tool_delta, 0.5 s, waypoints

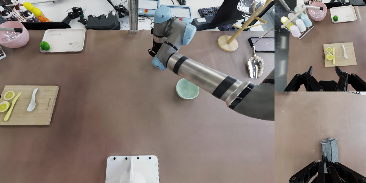R 147 657 490, 10 99 0, 99 -10 4, 9. L -851 403 148, -1 99 14, 100 2 -7, 87. Camera 689, 1 94 35, 100 -1 0

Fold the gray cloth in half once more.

R500500500500500500513 L500500500500500500499
